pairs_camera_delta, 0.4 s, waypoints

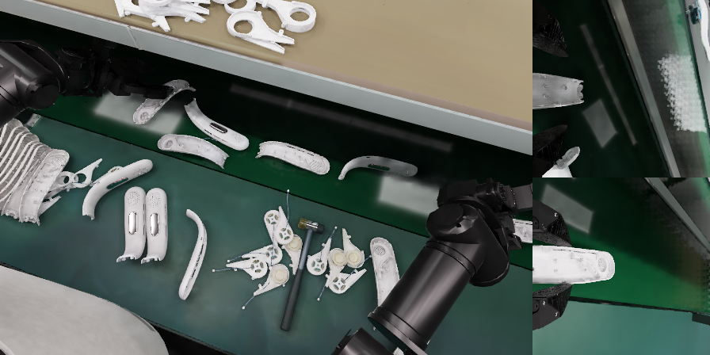R 549 113 695, 77 30 56, -7 92 -40, 49. L -282 -272 871, 58 -20 79, 66 69 -30, 85. Camera 759, 0 -40 -91

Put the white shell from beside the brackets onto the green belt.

R: position x=-1 y=+3 z=+7 rotation rx=-0.3 ry=-0.3 rz=+0.3 grip=-13 | L: position x=+0 y=+0 z=+0 rotation rx=+0.2 ry=+0.4 rz=-0.1 grip=+1
